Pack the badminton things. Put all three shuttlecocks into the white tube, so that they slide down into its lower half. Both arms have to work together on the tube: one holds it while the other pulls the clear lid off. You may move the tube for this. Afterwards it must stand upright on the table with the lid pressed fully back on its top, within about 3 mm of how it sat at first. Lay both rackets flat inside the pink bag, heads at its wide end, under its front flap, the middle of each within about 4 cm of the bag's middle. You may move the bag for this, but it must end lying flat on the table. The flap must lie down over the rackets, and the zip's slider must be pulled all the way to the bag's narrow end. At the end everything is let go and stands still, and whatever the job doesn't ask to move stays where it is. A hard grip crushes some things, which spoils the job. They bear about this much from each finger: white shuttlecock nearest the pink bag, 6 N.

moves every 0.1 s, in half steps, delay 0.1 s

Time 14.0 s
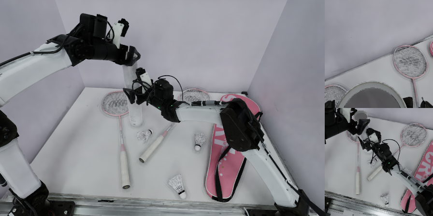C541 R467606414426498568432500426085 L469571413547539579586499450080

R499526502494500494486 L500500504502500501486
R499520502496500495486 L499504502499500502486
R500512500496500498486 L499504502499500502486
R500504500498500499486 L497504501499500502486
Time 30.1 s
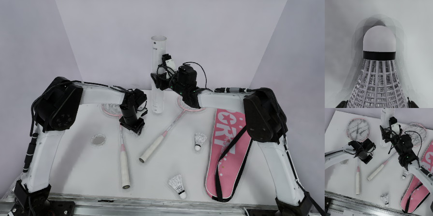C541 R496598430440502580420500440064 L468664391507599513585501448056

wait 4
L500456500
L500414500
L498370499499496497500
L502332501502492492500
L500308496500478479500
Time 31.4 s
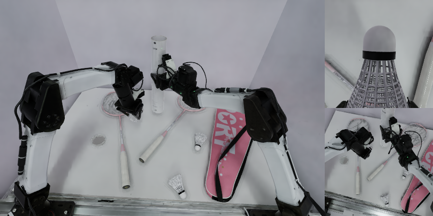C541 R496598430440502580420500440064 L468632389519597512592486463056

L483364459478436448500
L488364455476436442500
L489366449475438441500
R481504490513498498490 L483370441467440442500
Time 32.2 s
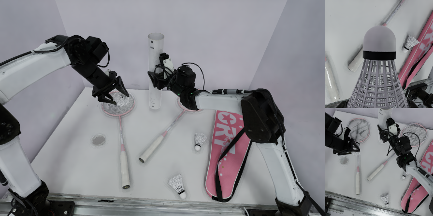C541 R491594427437491578422508438064 L463601377555582512580443522056

R434556467542490484490 L481372415454454437500
R436544466546490486490 L482374407451458438500
R438526467549490490490 L482374402448462436500
R437514465550488490490 L486374402445468437500
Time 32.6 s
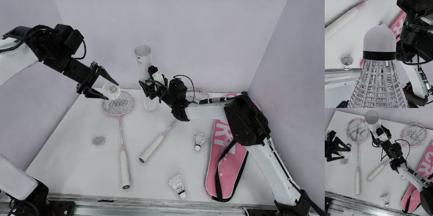C541 R480602421432479570427527437064 L459582364575565514550431552056

R435514461550488490490 L490370404442472438500
R436522459549488488490 L515376454452482450500
R434530458548488487490 L538386502462490464500
R452532470533492488490 L547404536478496477500
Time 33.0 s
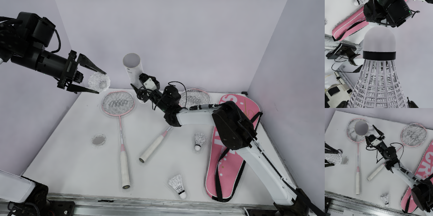C541 R471601416427465559431544442064 L459564356587548513525435572056

R472530481521496491490 L544430546485498485500
R489528492508498493490 L537452533489500492500
R496520498503500495490 L532448526495502493500
R497524501 L523474528498502495500
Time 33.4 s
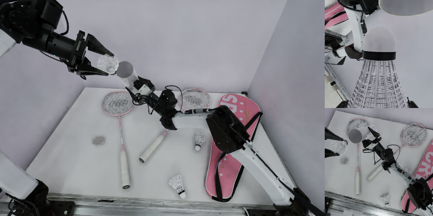C541 R467602413425461554434550445064 L465557365588545512521438576056

R496526503 L516508533
R496526503 L508522520
R496526503 L506508514
R496524503 L506488506507504495500
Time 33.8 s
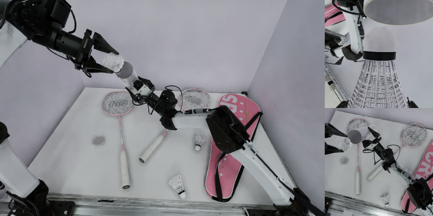C541 R467603413425461554434551445064 L467560368588547510522442578056

R498518504 L507482504508504493500
R499512502 L505482503508504493500
R499506502 L505482503508504493500
R499504502 L506484501506504494500
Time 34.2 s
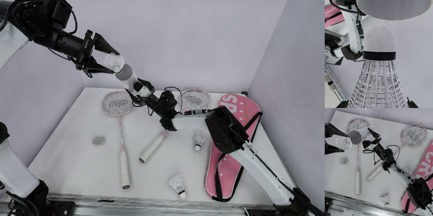C541 R467605413425462554435551445064 L467559369588546511521440577056

R499504502 L504488500505502496500
R499504502 L502492501
R499504502 L500494500
R499504502
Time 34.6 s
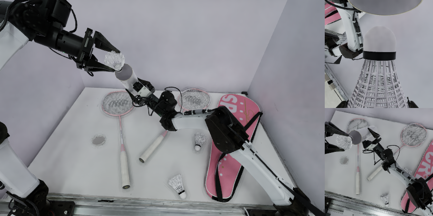C541 R467605413425462554435551445064 L468558369589544510521439576056

R499504502
hold
hold
hold
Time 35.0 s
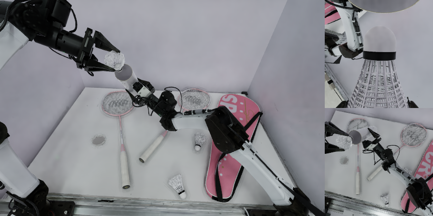C541 R467605413425463554435552444064 L468558369589544510521438576056

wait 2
L501518516
L502536530
L502556547
L502570556
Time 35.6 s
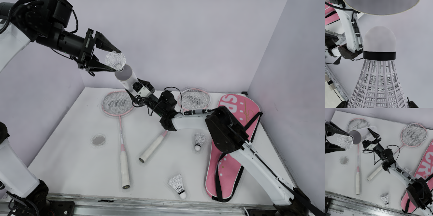C541 R467605413424463554435552444064 L468560370589543510521439576056

L504568561
L505570564
L504552548
L502534530
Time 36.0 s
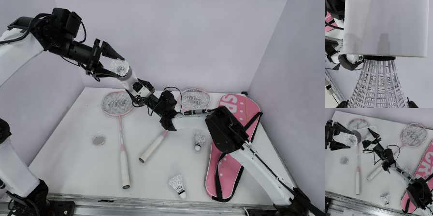C541 R467605413424463554435552444064 L469570379589544511520440578056

L501516516504502500530
L498510508504502500530
L497512505502502501521
L497512505
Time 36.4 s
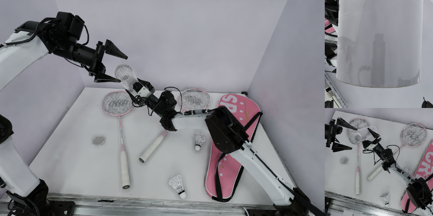C541 R467606413424464554435552444064 L469571380589543511520438576085

L497514505
L498514504
L500512504
L501508503
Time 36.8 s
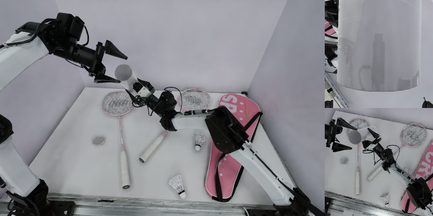C541 R467606413424464554435552444064 L469572380589544511521438576085

L475476487
L451448469
L437444465517504507500
L440450464535508514500
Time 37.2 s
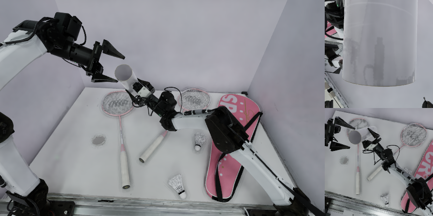C541 R467606413424464554435552444064 L465569381589544512520437575085

R500488500486500501490 L463490471551514523500
R500482500470500505490 L479516480559516529500
R502474501454500505490 L488528493571514533500
R504458497446500508490 L494530503579512535500
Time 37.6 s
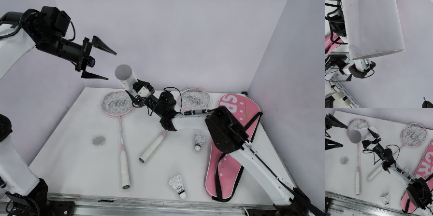C541 R466610414423470557436547439064 L459570379586549516532425558085

R506430494444502511490 L499528515588510535500
R508412493445504514490 L505524521592512535500
R511420492441504514490 L502520526594510536500
R510440494435504511490 L499514531595508534500
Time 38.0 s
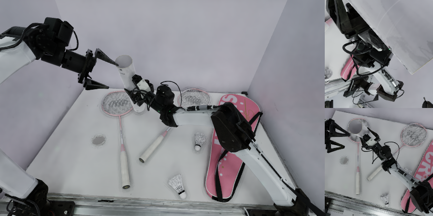C541 R466604414424483563435528429064 L459580380580554527548417528085

R509472496436504509490 L497510532595506534500
R508492498439504508490 L497506530595506534500
R509508496457504509490 L496500529596504537505
R508512493475504509490 L494496528596502537505
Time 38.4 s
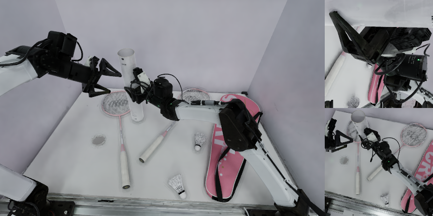C541 R466608415425502566434507425064 L458589382573554541562421494087

R509496491490504510490 L490494524596500537500
R509492491495504509490 L486492522596498537500
R507494490499504506490 L483488518596496537500
R506498492498504504490 L480482517596494537500
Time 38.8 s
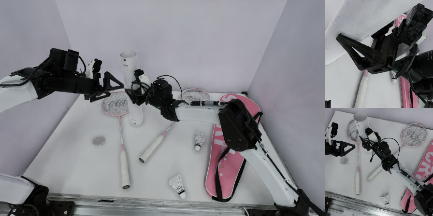C541 R466609415425502566434502425064 L457596383567551555572438469090

R505502491 L476480512596492537500
R505508491 L471476507596488537500
R505508491 L466476500595484539500
R505508491 L462472496593482538500
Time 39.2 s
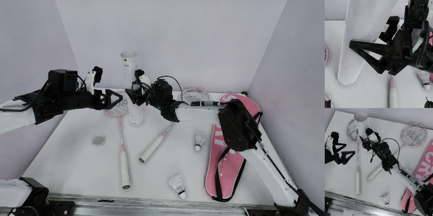C541 R467609415425501566434502425064 L454604382559540570580468450090

R504508493 L468458501573482525500
R504508493 L476444510553484512500
R504508493 L485436515536486501500
R504508493 L492446511524490497500
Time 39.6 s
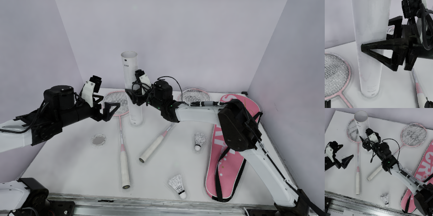C541 R467609415425500567433502425064 L451605381553528580584495446090

R502508492 L493458505517492498500
R501508494 L494466503514492496500
R499508493495500497490 L495470502511494497500
R498508495495498497490 L497478501506496497500
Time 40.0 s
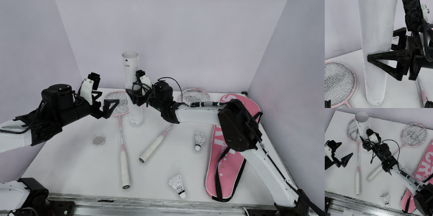C541 R467609415427499568432501427064 L450600382550521584586499449090

R498508495495498497490 L497488501
R497508496495498497490
R497508496
R497508496
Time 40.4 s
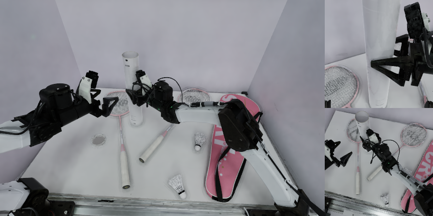C541 R467609414427500568432501427064 L450599382549520585587500450090

R498506499
R498506499
R498506499
R500506500
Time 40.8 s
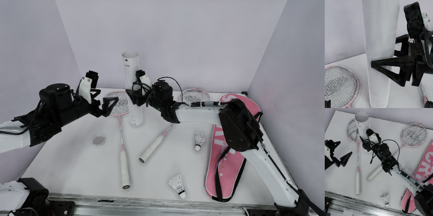C541 R467609414427501568432500427064 L450599382549520585587500450090

R500506500
R500506500
R500506500
R500506500
R500506500
R500506500
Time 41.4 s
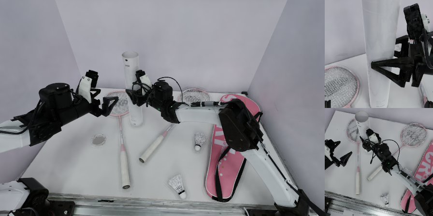C541 R467609414427501568432500427064 L450599382549520585587500450090

R500504500
R500504500
R500504500
R500504500500500500529
R500504500500500500529
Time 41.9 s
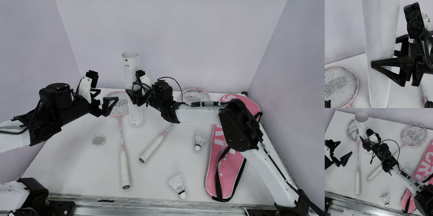C541 R467610414427501568432500427067 L450599382549520585587500450090

R500498500502500501523
R500470504510500507500
R501460507512500511500
R501458507512500511500
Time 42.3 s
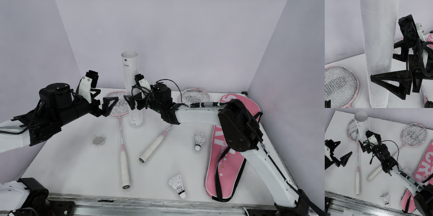C541 R467615413427508568432500426092 L450599382549520585587500450090

R501460507510500510500
R501464507510500510500
R527470483508500506500
R556478459506500506500
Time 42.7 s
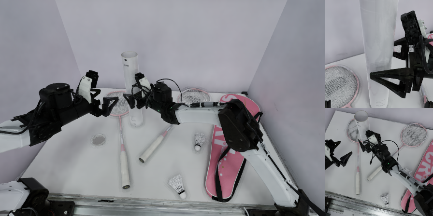C541 R467613413426504567433500426092 L450599382549520585587500450090

R581490437
R591470426
R591458414496506498500 L513510523506500497500
R589470400485508490500 L527520544513500493500
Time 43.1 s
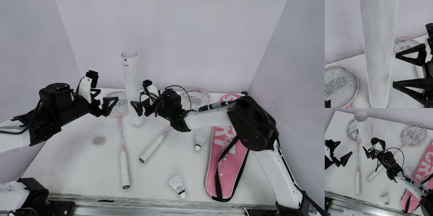C541 R479615402426507567433500426092 L450599382549520585587500450090

R582502387466514475500 L539530564517500489500
R569534378452516463500 L541532567523500487500
R566572376439520449500 L541522564524500485500
R574608377428524439500 L537506563527500483500
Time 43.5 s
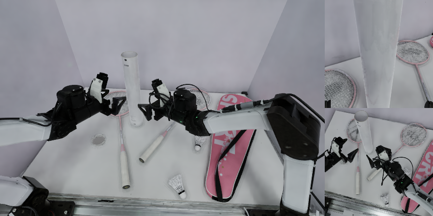C541 R487607384428520566432496427092 L456607393550516585586500450090

R587632379424528430500 L539494564525500486500
R600640376421530427500 L541482567523500487500
R606630373424530426500 L544464571520500488500
R607608371427528428500 L544460571519500490500
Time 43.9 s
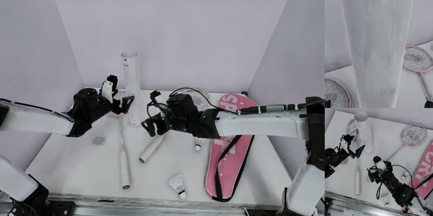C541 R493619368440554559426491433092 L462611402550510586586499450090

R610592368431528429500 L536474555513500493500
R615584364433528430500 L526488541507500495500
R619586361431528429500 L519498528
R621594358430526427500 L516498525
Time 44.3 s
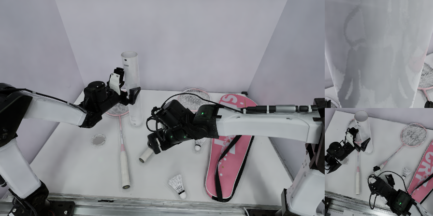C541 R502628348463584540418491443092 L468607412550504586586499450090

R606614382440522434500 L514498516
R594630407453518443500 L509500509
R575602440469512456500 L504502502503500499494
R564572461481508467500 L503502499503500499494
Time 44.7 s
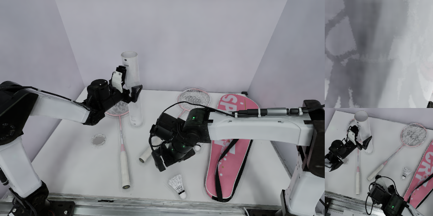C541 R509641336483596521413495451092 L469607414550503586586499450089

R550544474486506475500 L503504499502500501488
R548534478492504477500 L503504499502500501488
R547534480492502477500 L503504499502500501488
R549534481493502476500 L503504499500500500488
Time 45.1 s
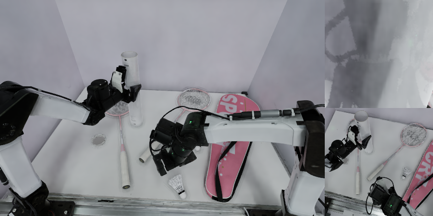C541 R510642335484597519412495452092 L469607415551503586586499449074

R543528482493502478500 L501504498500500500488
R532520487496500482500 L500502500500500500488
R523514492498500487500 L500502500500500500488
R513508498499500493500 L500502500500500500494
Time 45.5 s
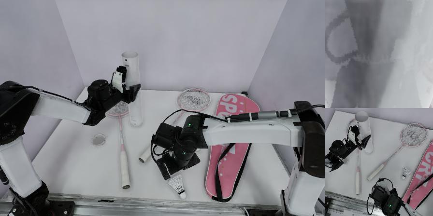C541 R514645332492598516412500453092 L469607415551503586586499449064

R506502501 L500502500500500500494
R502500505 L498502499500500500494
R500498504 L498502499500500500504
R497498505
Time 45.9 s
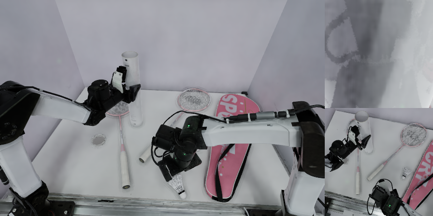C541 R516646332494599515412502453092 L469607415551502586586499449064

R497498505
R497498505
R497498505
R498498504
R498498504
R498498504
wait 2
R495520502
